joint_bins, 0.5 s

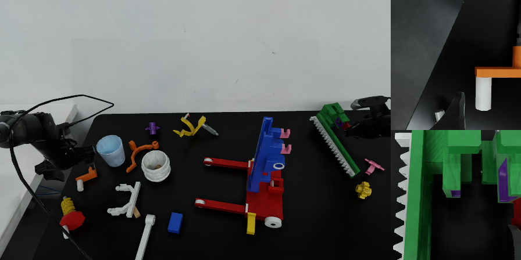R joints -24 138 -95 50 29 -77, 541 -452 43, 58 12 -80, 20 -98 0, 9. L joints 13 118 -73 0 40 -13, 404 380 73, 18 3 -98, 39 -92 4, 78. Camera 20 25 635, 68 3 -73, -1 -100 -4

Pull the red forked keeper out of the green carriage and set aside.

128 128 128 128 128 128 0 128 128 128 128 128 128 200
